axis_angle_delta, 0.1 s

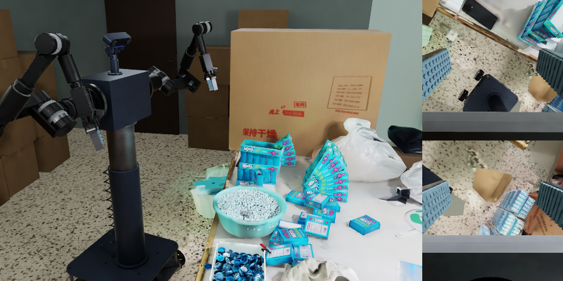R 354 -493 459, 31 2 -95, 61 -77 18, 84. L 344 490 459, 30 -1 -95, 61 -77 20, 84. Base. Camera 1127 -1356 884, -37 86 -34, 92 40 0

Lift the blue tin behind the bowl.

right position: 0.0 0.0 0.0
left position: 0.0 0.0 0.0
base: 0.9 0.1 -0.2
